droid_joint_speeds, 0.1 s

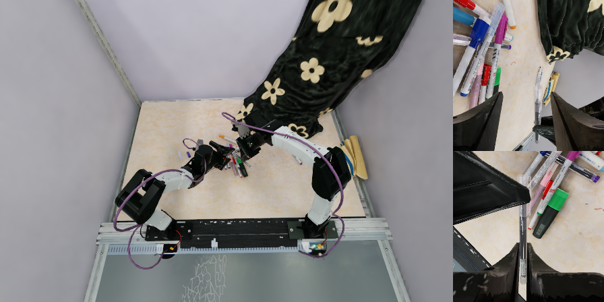R joints 36 103 84 -46 -21 2, 288 -23 120, 10 53 -84, 64 -68 -35, 9. L joints -36 88 34 27 -2 -85, 324 38 99, 74 -49 -45, 33 -32 89, 62. Camera -159 27 963, 50 2 -87, -1 -100 -3

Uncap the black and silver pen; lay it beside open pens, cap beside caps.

[-0.01, 0.00, 0.00, -0.01, 0.00, 0.00, 1.00, -0.01, 0.00, 0.01, 0.00, -0.03, -0.02, 0.36]
